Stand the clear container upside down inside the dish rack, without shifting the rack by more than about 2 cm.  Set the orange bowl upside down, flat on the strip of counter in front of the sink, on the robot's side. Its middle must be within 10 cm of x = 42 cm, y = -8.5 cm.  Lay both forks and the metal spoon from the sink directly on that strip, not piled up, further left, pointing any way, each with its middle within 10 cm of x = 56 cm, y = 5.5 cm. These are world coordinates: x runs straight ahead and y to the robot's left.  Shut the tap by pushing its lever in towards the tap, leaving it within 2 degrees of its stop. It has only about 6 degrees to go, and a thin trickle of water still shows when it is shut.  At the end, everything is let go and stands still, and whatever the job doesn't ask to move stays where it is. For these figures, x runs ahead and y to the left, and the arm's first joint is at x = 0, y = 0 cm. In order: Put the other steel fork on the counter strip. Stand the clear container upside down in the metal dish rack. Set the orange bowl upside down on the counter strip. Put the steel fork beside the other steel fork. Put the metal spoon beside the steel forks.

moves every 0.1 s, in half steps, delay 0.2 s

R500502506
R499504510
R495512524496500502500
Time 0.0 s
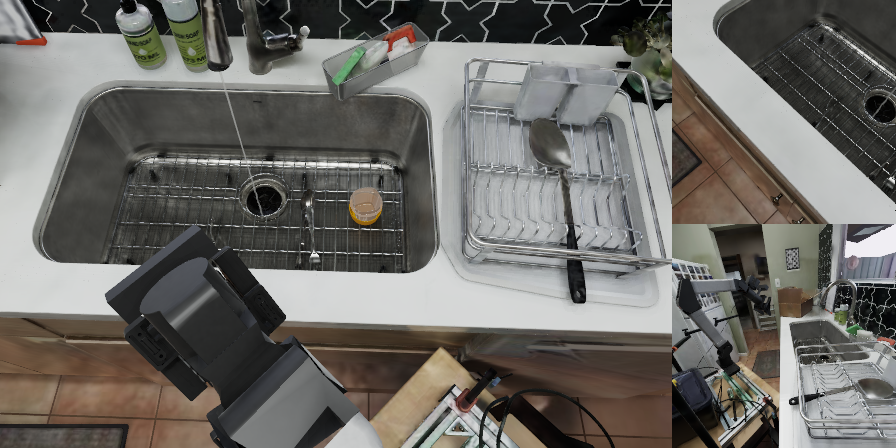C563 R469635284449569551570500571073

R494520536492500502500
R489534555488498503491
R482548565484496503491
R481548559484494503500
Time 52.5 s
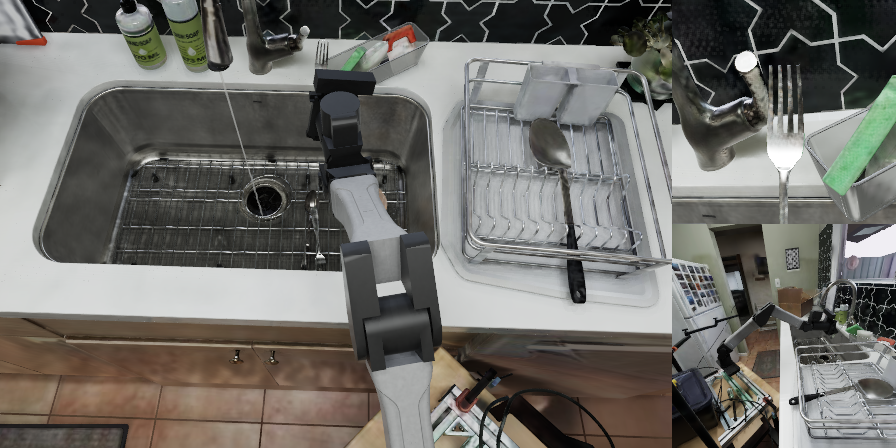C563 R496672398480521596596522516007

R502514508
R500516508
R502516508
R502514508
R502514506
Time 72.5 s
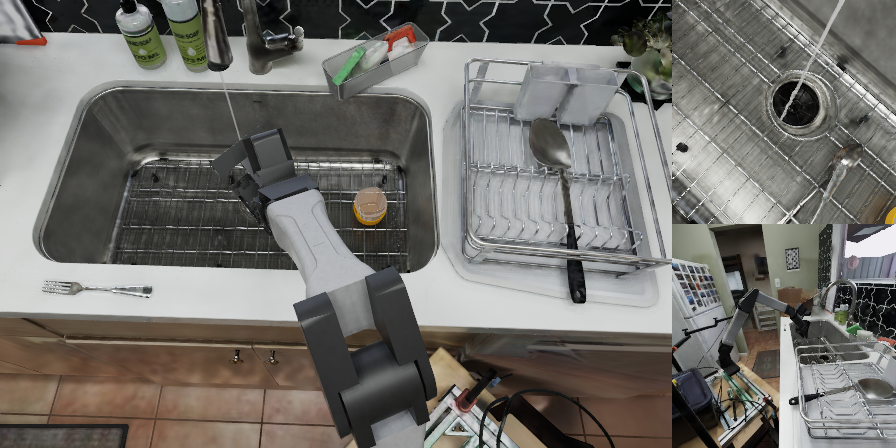C563 R479684348469580551576488564031

R562546506494526502500
R562564504492528502500
R568578502488530503500
R560570497488526503500
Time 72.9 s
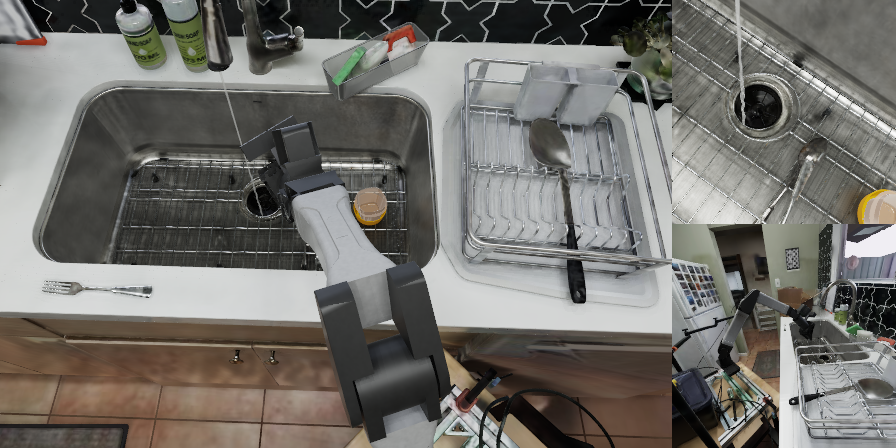C563 R488684353473578557583489554031

R562566498490526503500
R560564505492526502500
R564570506492528504500
R554560501492524502500
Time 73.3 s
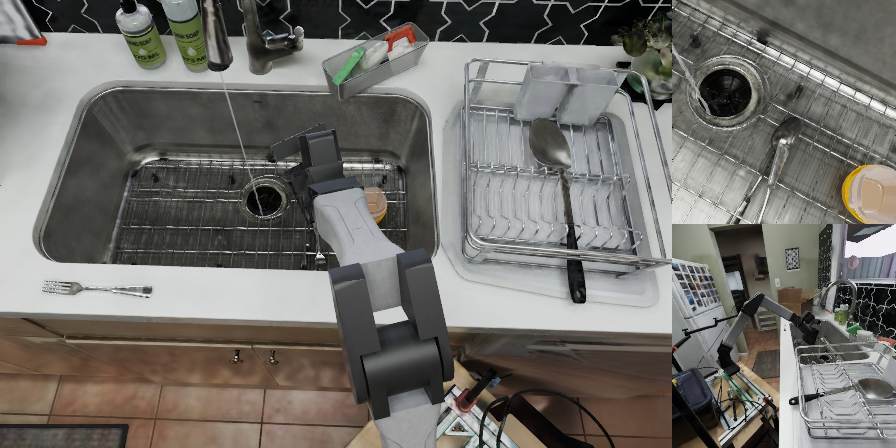C563 R498694357480579558590491543031

R552550505494524502500
R547538511498522504500
R543534518500522504500
R541528518500520504500
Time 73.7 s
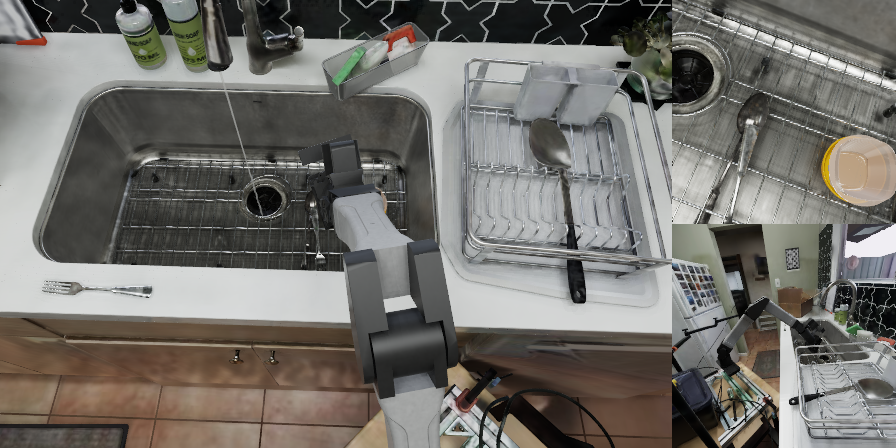C563 R506703357486582556594493534031

R527514514502514504500
R521506515504512504500
R517504515504512502500
R519508513504512502500
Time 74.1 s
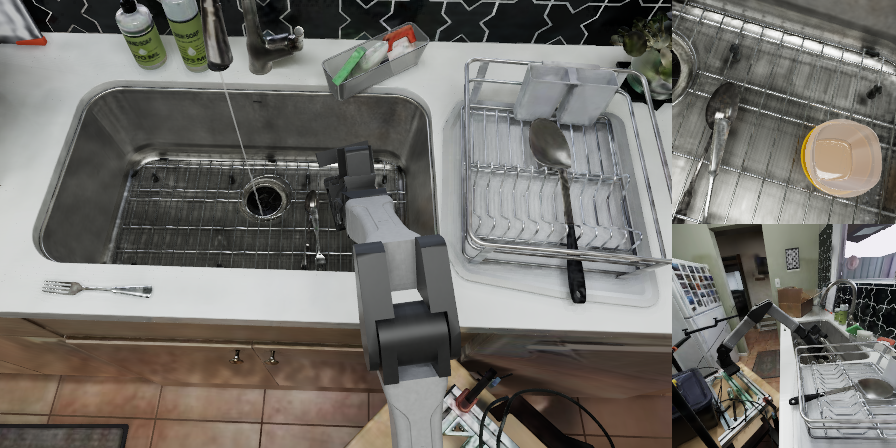C563 R512709359490582556596494526031

R521510511502512502500
R519510509502510502500
R519508509502510502500
R519508511502510502500
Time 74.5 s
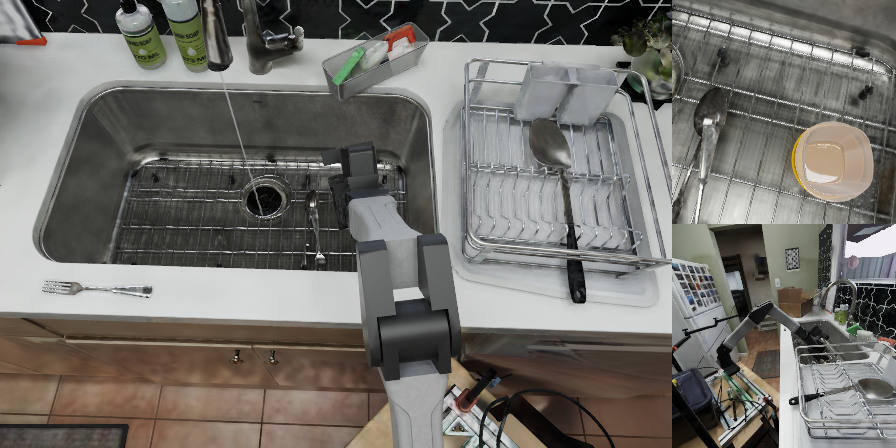C563 R514710360491582557597494523031

R517506511502510502500
R515502509502508502500
R510498507502508502500
R506498506502506502500
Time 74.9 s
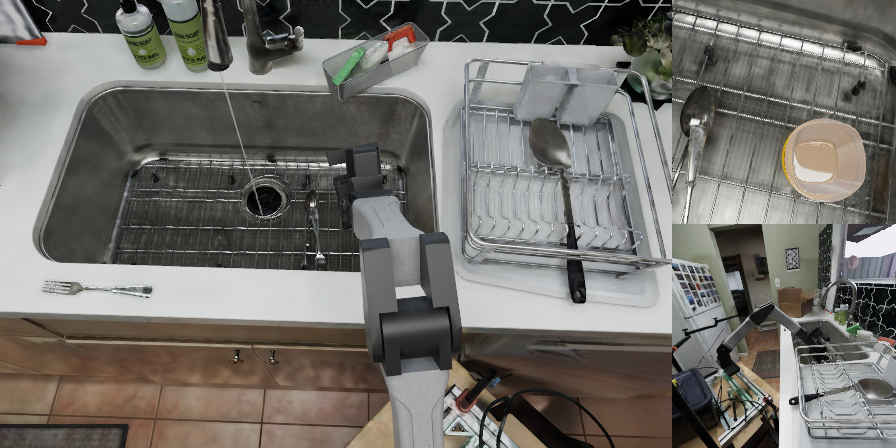C563 R516712361493582557598494520031

R504498504502506502500
R504500502
R506500502
R504500502
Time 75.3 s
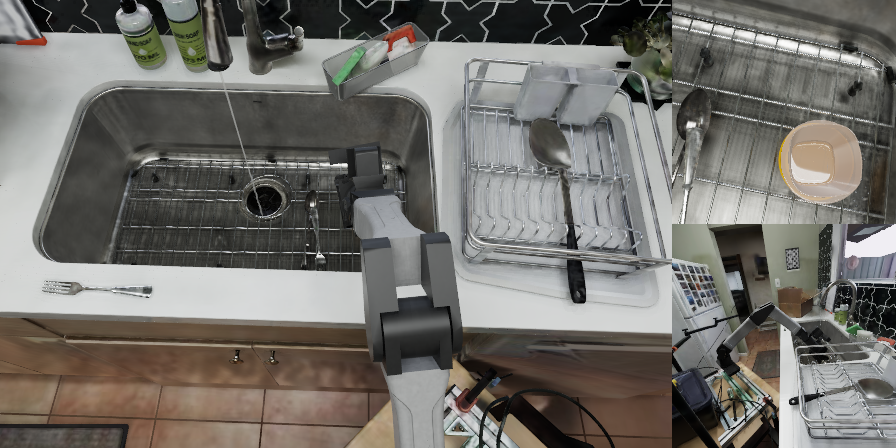C563 R516712361494582557598495519031

R504500502
hold
hold
hold
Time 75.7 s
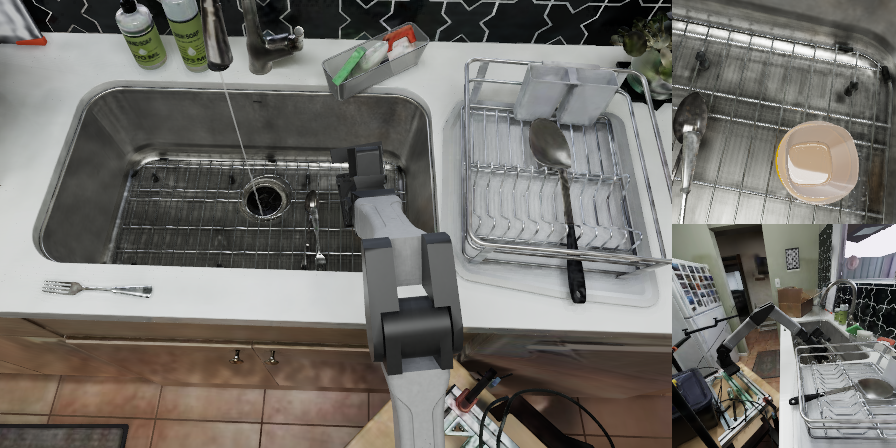C563 R517712361494582557598495517031

hold
R500504502
R500506506
R499512518498498500500
R498514528
R497522544498496500500
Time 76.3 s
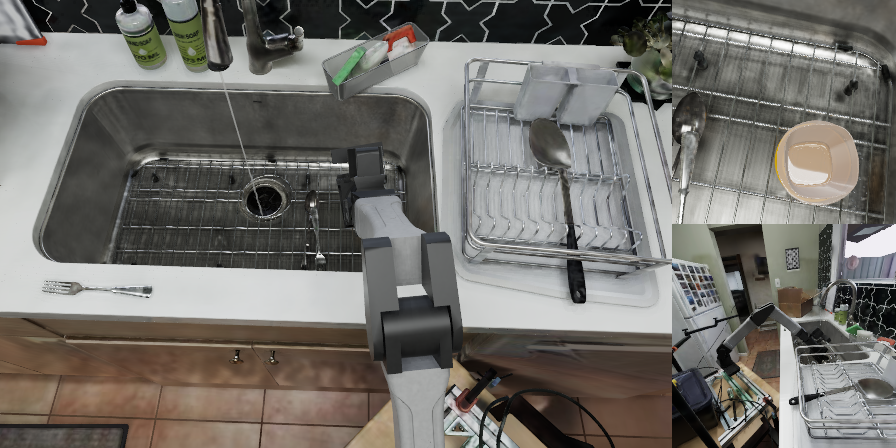C563 R517713362494582557598495517031

R495530554496494500500
R496524540496494500500
R496526532498492500500
R494524530498492498500
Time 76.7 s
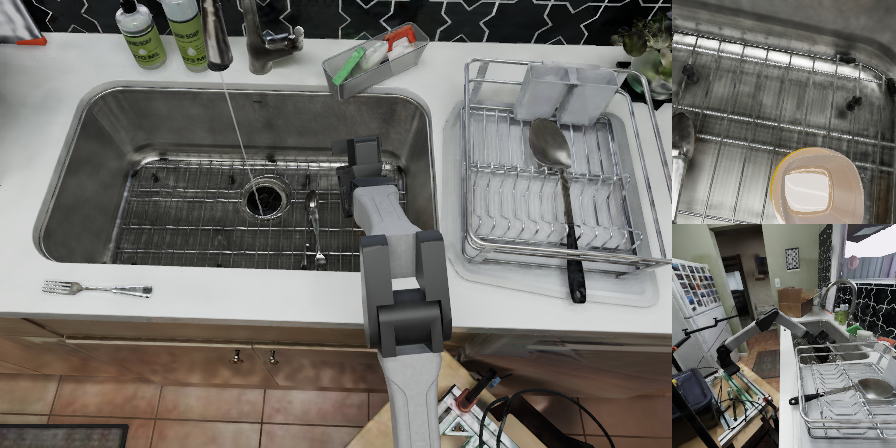C563 R517718369495583556599495516031

R494516526500492500500
R493520516500492500500
R493522512498494500500
R493520510498494500500
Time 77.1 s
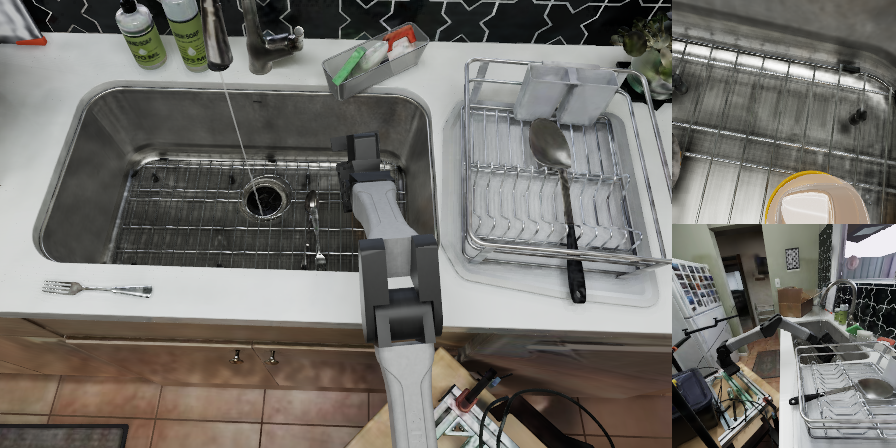C563 R517722374495583556598495517031

R494520506498494500500
R494518504498494500500
R494516504498494500500
R494514504498494500500
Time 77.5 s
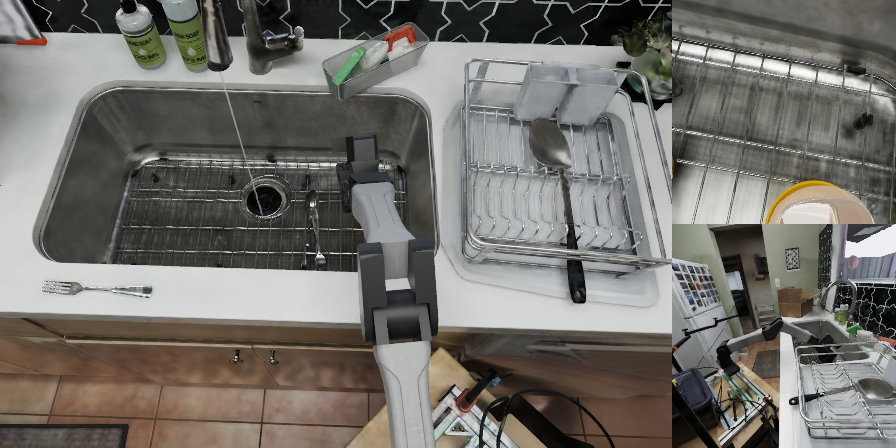C563 R517726376495583555598495517031

R494514504498494500500
R494516504500494500500
R494512504500494500500
R494506502498494500500
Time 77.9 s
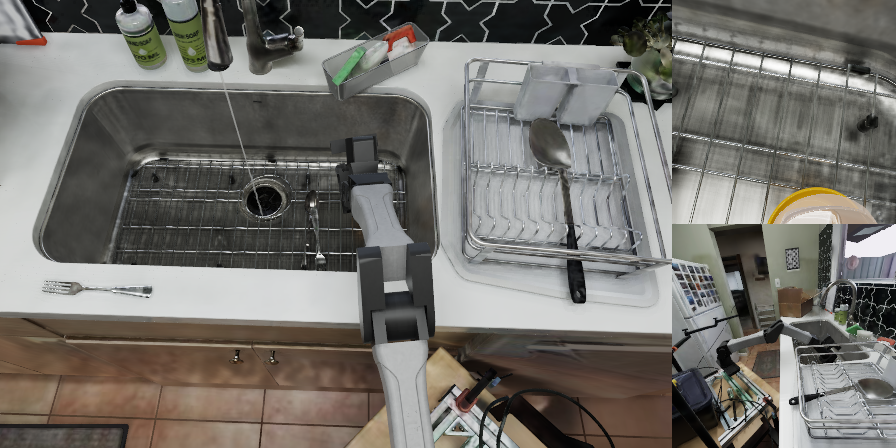C563 R517728377495583555598495517031

R494500502500494500500
R494496500500494500495
R494496500500494500495
R494496500500494500490
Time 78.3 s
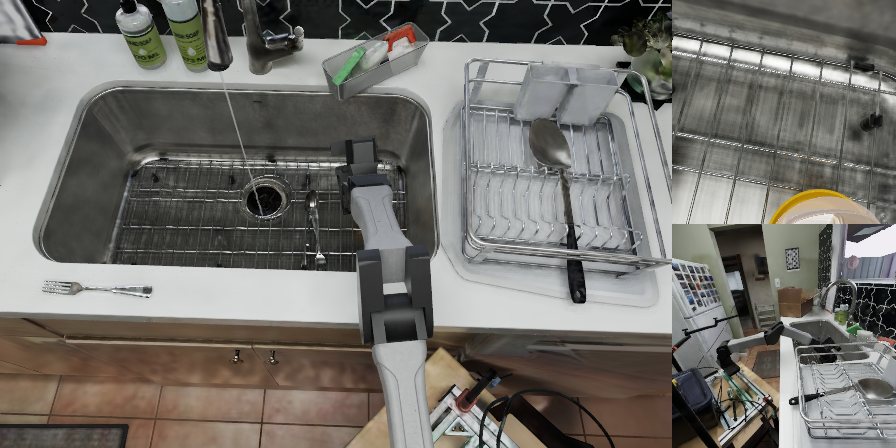C563 R517730377495583555598495517030

R494496500500494500490
R494496500500496502490
R494498500500496502494
R496498500500498502495
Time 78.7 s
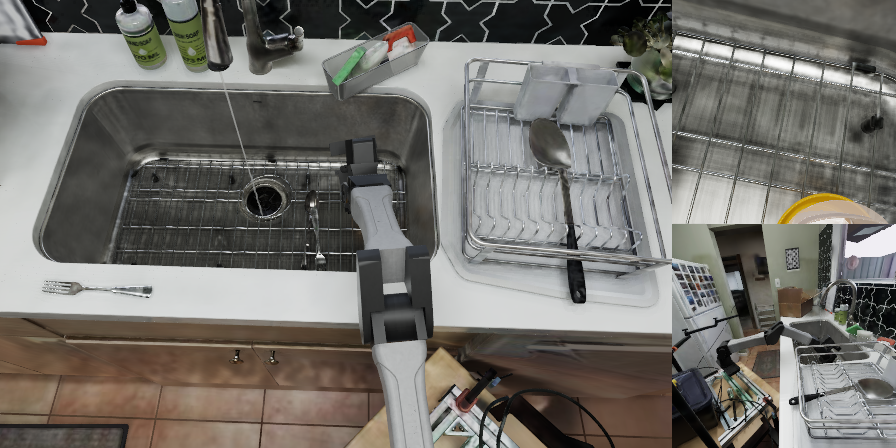C563 R516730377495583555598494519012

R496496500500500502495
R498498500500500500495
R500496500500500500495
R500496500500500500505
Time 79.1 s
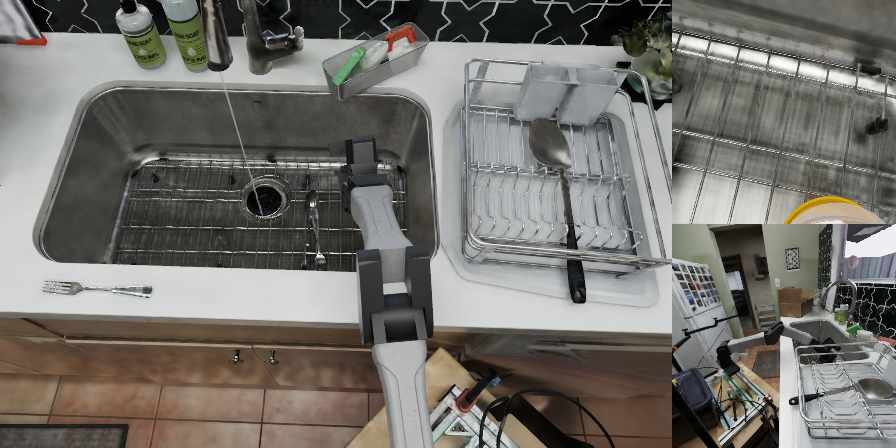C563 R516730377493583555598495520008

hold
hold
hold
R500492500500500500508
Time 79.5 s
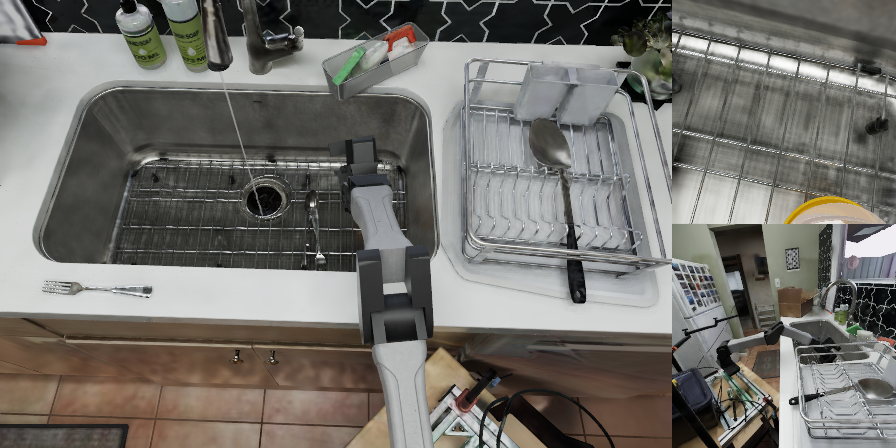C563 R516730377493583555598495520008

R500486500
R500470500502500500500
R500454500
R500416500506500502500
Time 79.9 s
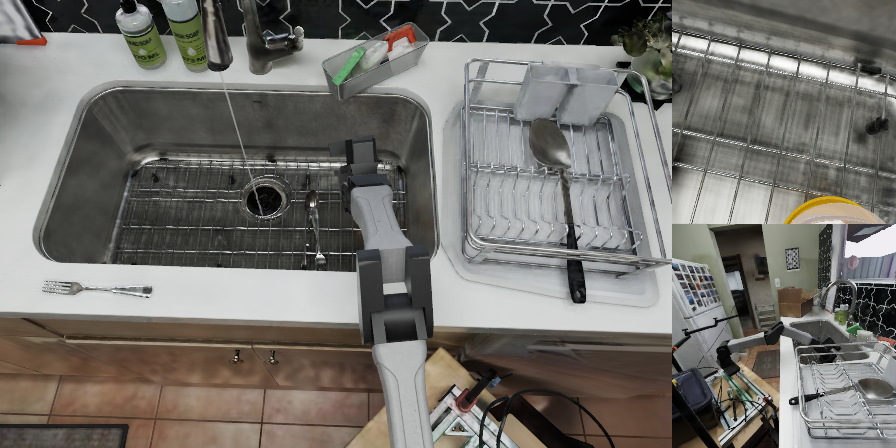C563 R516730377493583555598495520008

R498378504510500501500
R494336502520504503500
R495352514524504503500
R492346504526510500500
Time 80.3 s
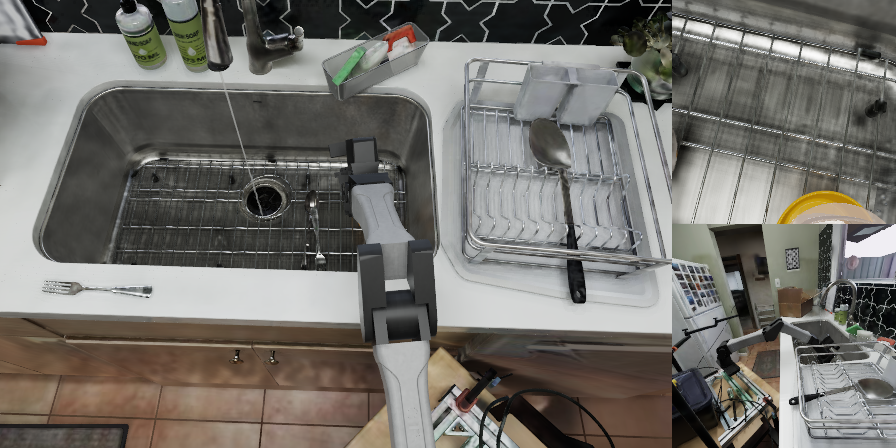C563 R516725374493585552598495520008

R491356475528518498500
R487360443528524498500
R480354431532530498500
R478346433536532498500
